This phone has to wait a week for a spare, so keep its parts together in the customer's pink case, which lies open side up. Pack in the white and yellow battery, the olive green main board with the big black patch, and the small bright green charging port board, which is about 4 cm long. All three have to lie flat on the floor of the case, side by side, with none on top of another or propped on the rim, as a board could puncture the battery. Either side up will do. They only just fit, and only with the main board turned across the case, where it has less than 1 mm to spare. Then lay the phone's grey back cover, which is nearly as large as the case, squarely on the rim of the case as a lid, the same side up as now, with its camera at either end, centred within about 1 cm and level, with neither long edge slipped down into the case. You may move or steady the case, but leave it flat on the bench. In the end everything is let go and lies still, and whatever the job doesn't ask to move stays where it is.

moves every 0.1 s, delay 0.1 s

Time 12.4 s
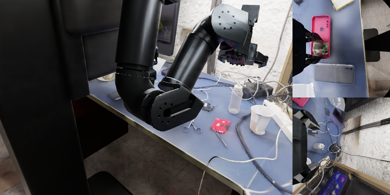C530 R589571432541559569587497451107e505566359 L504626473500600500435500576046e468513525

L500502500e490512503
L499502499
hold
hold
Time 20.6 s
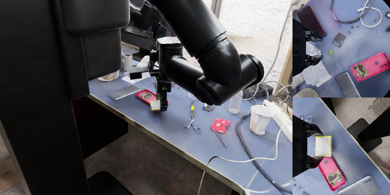C530 R520621441500600500484500599072e549553362 L520616520500600500402500481053e448519533

R500500527500482499500e514500531
R500501527500482499500e514499533
R501500517500490499500
R502501515501492499500
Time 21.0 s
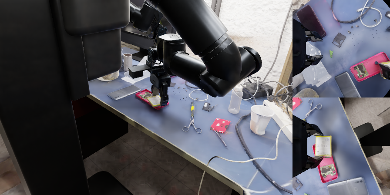C530 R519621451500600500461500592072e553554373 L520616520500600500402500481053e448519533

R499503514500488500500
R499502516500489500500
R500501511500494500500
R499503507500495500500
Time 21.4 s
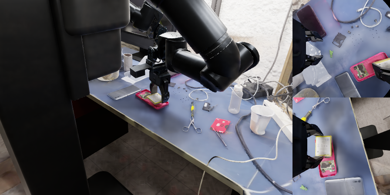C530 R519622457500600500449500586072e554554379 L520616520500600500402500481053e448519533

R499504506500494500500
R499504506500494500500e506496512
R500503506500495500500e506495511
R501502505500496500500
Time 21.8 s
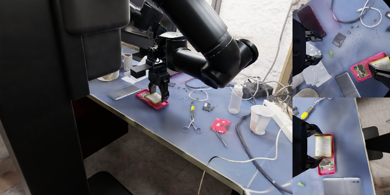C530 R518623459500600500443500582072e555553383 L520616520500600500402500481053e448519533

R500503505500496500500
R499503504499496500500
R499503504499496500500
R500502502
